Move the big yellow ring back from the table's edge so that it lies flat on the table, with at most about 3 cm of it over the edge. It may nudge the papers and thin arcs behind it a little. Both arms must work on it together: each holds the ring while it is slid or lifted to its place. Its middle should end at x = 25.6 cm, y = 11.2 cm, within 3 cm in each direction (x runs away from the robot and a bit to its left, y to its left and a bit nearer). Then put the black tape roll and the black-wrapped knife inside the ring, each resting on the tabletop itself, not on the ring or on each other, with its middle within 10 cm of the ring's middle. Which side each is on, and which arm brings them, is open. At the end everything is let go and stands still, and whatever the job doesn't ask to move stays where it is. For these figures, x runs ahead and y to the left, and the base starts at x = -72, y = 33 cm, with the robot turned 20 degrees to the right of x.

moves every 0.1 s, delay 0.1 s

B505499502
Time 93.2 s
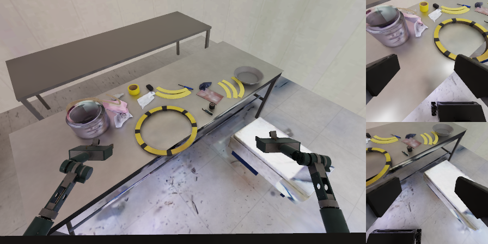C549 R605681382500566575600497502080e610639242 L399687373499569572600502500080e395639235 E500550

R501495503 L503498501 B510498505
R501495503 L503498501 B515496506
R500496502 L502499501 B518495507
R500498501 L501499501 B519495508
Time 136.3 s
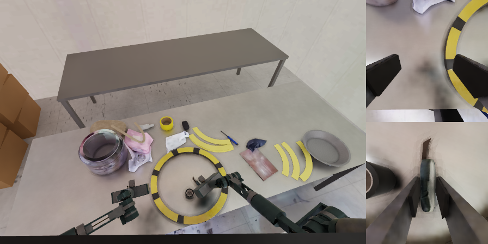C550 R527754344477593529578500562022e587637267 L442726327489593536596501526076e389644242 E500550

R500503500
R500502500
hold
hold
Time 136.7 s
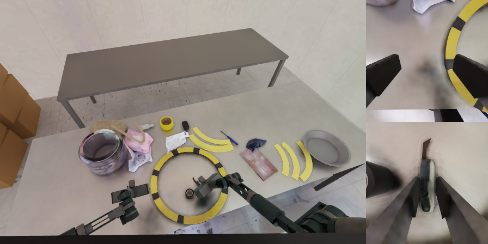C550 R527755344477593529578500562022e586637268 L442726327489593536596501526076e389644242 E500550

hold
R500500500500500501518
R500500500500500501518
R500500500500500500511
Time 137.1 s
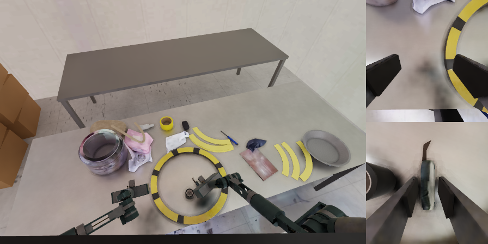C550 R527755344476593529578501562034e586637268 L442726327489593536596501526076e389644242 E500550

hold
hold
hold
R500490500500500500506
R500480500500500500506
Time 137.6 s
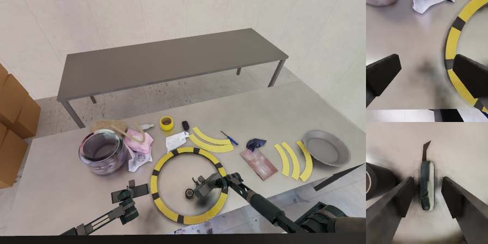C550 R527754344476593529578501562042e587637267 L442726327489593536596501526076e389644242 E500550

R506468498500499500514
R511460493500499500512
R524461485501500500515
R534465476500500500512
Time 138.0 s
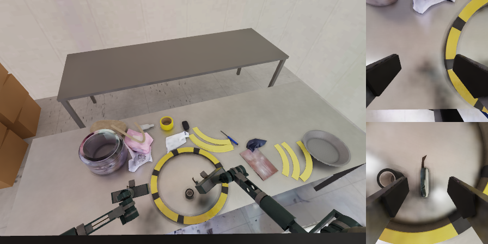C550 R530739344476593529578501562062e597640259 L442726327489593536596501526076e389644242 E500550

R538470474
R536472476
R521485486
R507497496
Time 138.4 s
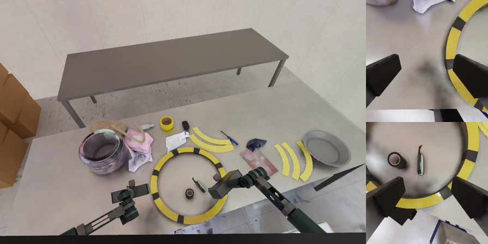C550 R544727334476593529578501562069e614641248 L442726327489593536597501526076e389644242 E500550

hold
hold
hold
hold
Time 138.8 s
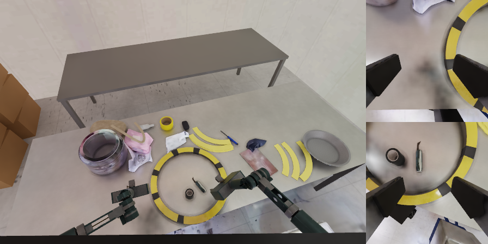C550 R545727333477593529578500562069e616641247 L442726327489593536596501526076e389644242 E500550

hold
hold
hold
hold
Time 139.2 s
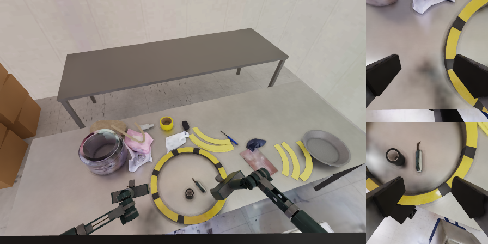C550 R545727333477593529578500562069e616641247 L442726327489593536596501526076e389644242 E500550

hold
hold
hold
hold
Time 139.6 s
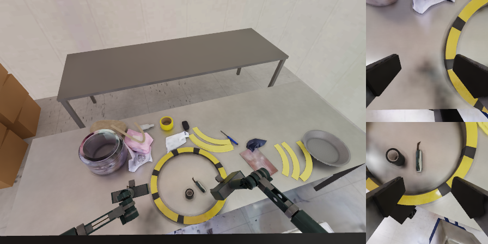C550 R545727333477593529578500562069e616641247 L442726327489593536596501526076e389644242 E500550

done
